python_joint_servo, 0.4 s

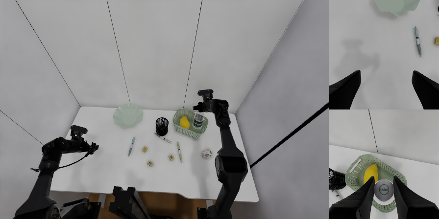R joints 2 111 -108 8 53 -14, 523 -262 260, 62 15 -77, 23 -97 -1, 29. L joints 19 64 -48 -22 53 40, 271 326 199, 48 -13 -87, -22 -98 2, 81. Camera -83 -67 965, 63 2 -78, 5 -100 2
right.servo_j([0.027, 1.934, -1.886, 0.146, 0.917, -0.244])
right.gripper.move(0.029)
left.servo_j([0.332, 1.122, -0.845, -0.376, 0.931, 0.696])
left.gripper.move(0.081)

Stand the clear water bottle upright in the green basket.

right.servo_j([0.015, 1.925, -1.585, 0.218, 0.561, -0.342])
right.gripper.move(0.019)
left.servo_j([0.329, 1.125, -0.829, -0.344, 0.933, 0.723])
left.gripper.move(0.082)
